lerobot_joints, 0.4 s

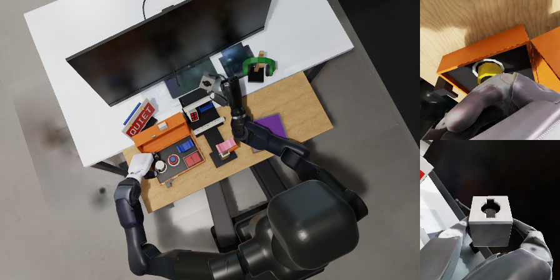R joints -42 -6 33 15 -21 19 -49, 590 -24 257, 82 57 -4, 43 -59 68, 45, tips 17 87 173, 17 147 187, 0 92 117, -19 97 120, -36 104 117. L joints -25 52 -12 5 16 -13 -47, 423 278 76, -19 -47 -86, 93 -38 1, 32, tips -3 92 164, -3 144 176, 10 97 113, 24 100 112, 41 104 109. Camera 177 167 1456, 18 -8 -98, -44 -90 0
{"right_j1.pos": -41.9, "right_j2.pos": -5.6, "right_j3.pos": 33.1, "right_j4.pos": 14.9, "right_j5.pos": -21.2, "right_j6.pos": 18.9, "right_j7.pos": -49.3, "right_grip.pos": 46, "right_thumb_x.pos": 16.6, "right_thumb_y.pos": 86.9, "right_thumb_z.pos": 172.6, "right_index_x.pos": 17.1, "right_index_y.pos": 146.8, "right_index_z.pos": 187.1, "right_middle_x.pos": -0.1, "right_middle_y.pos": 92.5, "right_middle_z.pos": 117.0, "right_ring_x.pos": -18.5, "right_ring_y.pos": 97.4, "right_ring_z.pos": 119.8, "right_little_x.pos": -35.9, "right_little_y.pos": 103.5, "right_little_z.pos": 116.9, "left_j1.pos": -25.3, "left_j2.pos": 51.6, "left_j3.pos": -11.9, "left_j4.pos": 5.3, "left_j5.pos": 15.6, "left_j6.pos": -13.2, "left_j7.pos": -47.5, "left_grip.pos": 33, "left_thumb_x.pos": -3.4, "left_thumb_y.pos": 92.4, "left_thumb_z.pos": 164.0, "left_index_x.pos": -2.5, "left_index_y.pos": 143.8, "left_index_z.pos": 175.8, "left_middle_x.pos": 9.7, "left_middle_y.pos": 97.0, "left_middle_z.pos": 112.7, "left_ring_x.pos": 24.4, "left_ring_y.pos": 100.1, "left_ring_z.pos": 112.2, "left_little_x.pos": 41.2, "left_little_y.pos": 103.8, "left_little_z.pos": 108.7}

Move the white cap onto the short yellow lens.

{"right_j1.pos": -41.9, "right_j2.pos": -5.6, "right_j3.pos": 33.1, "right_j4.pos": 14.9, "right_j5.pos": -21.2, "right_j6.pos": 18.9, "right_j7.pos": -49.3, "right_grip.pos": 0, "right_thumb_x.pos": 16.6, "right_thumb_y.pos": 86.4, "right_thumb_z.pos": 172.7, "right_index_x.pos": 17.0, "right_index_y.pos": 146.5, "right_index_z.pos": 187.1, "right_middle_x.pos": 0.0, "right_middle_y.pos": 92.5, "right_middle_z.pos": 116.9, "right_ring_x.pos": -18.5, "right_ring_y.pos": 97.4, "right_ring_z.pos": 119.8, "right_little_x.pos": -35.9, "right_little_y.pos": 103.5, "right_little_z.pos": 116.9, "left_j1.pos": -25.3, "left_j2.pos": 51.4, "left_j3.pos": -12.1, "left_j4.pos": 6.9, "left_j5.pos": 16.0, "left_j6.pos": -14.7, "left_j7.pos": -46.8, "left_grip.pos": 0, "left_thumb_x.pos": -3.4, "left_thumb_y.pos": 92.2, "left_thumb_z.pos": 164.0, "left_index_x.pos": -2.5, "left_index_y.pos": 143.9, "left_index_z.pos": 175.8, "left_middle_x.pos": 9.6, "left_middle_y.pos": 97.0, "left_middle_z.pos": 112.7, "left_ring_x.pos": 24.4, "left_ring_y.pos": 100.1, "left_ring_z.pos": 112.2, "left_little_x.pos": 41.2, "left_little_y.pos": 103.9, "left_little_z.pos": 108.6}
